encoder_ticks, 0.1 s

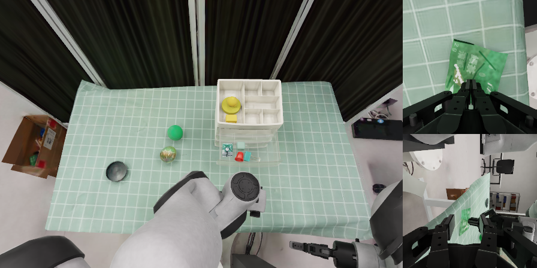R joints 1 32 -53 -155 53 86 33, 184 -288 82, 14 94 -31, 5 31 95, 38. L joints -47 17 0 -144 -2 160 9, 313 -84 29, -2 0 -100, -99 15 2, 1. Camera 233 5 869, 38 3 -92, 4 -100 -1
2062,2410,1443,284,2656,3024,2429,38,1514,2242,2051,411,2028,3869,2146,1

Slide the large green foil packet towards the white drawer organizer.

2062,2410,1443,284,2656,3024,2429,38,1507,2252,2061,408,2043,3889,2138,0
